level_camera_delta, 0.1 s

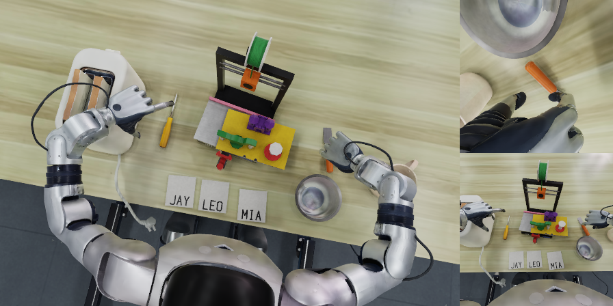R 289 751 122, 26 96 0, -73 20 65, 29, tips -4 75 134, -2 118 133, -11 81 86, -26 81 86, -39 85 77. L -173 675 200, 23 97 -5, 74 -14 66, 91, tips -8 43 135, -11 156 125, 12 82 88, 27 82 88, 40 86 80. Camera 819, 2 98 17, 100 -2 0

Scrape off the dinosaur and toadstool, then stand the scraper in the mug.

R504502495497478499504t500501500i500500500 L500500500500500500500
